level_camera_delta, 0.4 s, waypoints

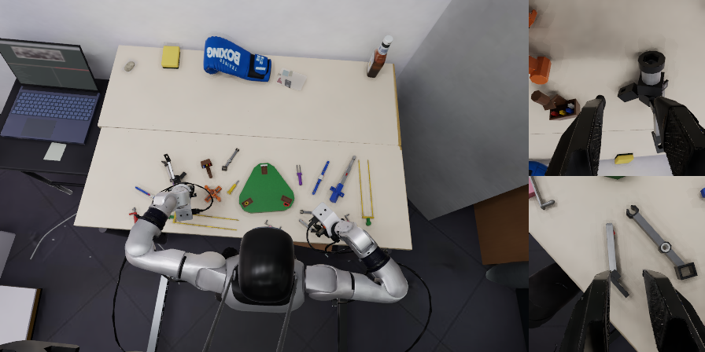R 195 1003 185, -37 87 32, 71 4 70, 23. L -266 1010 307, -17 89 42, -98 -11 -17, 35. Camera 1079, 1 94 33, 100 -1 0

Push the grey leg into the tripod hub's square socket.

R489525490497493499501 L471514508496485503501
